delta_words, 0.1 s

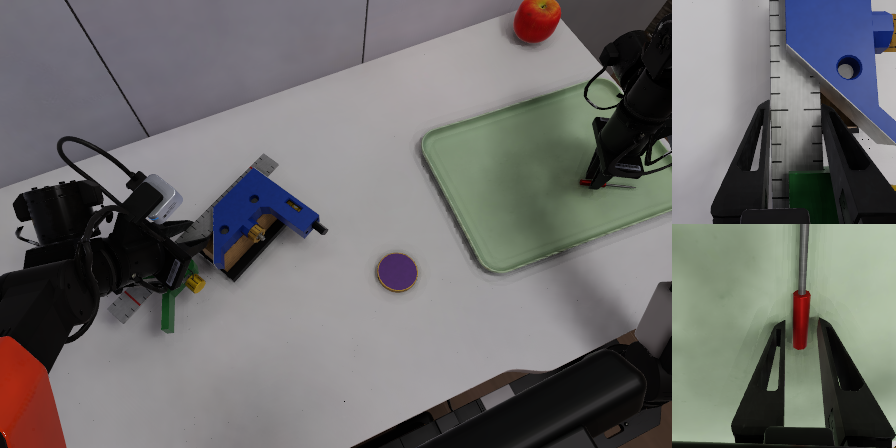R 407 667 381, -2 98 -17, -15 -17 -97, 18. L -193 606 261, 45 69 56, 78 0 -62, 30. Camera 687, 0 91 41, 100 0 0

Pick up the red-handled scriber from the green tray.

R up 36 away 7 tipaway 0 open 1 L close 30
